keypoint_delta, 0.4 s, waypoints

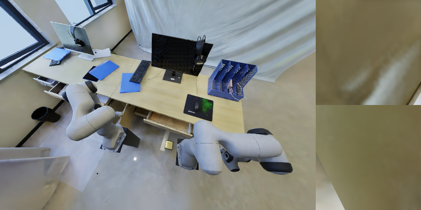R 662 1116 102, 1 59 81, -72 -56 41, 0. L -469 1119 490, 74 43 52, -65 66 37, 0. Camera 867, 0 88 47, 100 0 0

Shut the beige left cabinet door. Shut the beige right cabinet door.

R458509525477489509480485507 L569503501524496467519492467
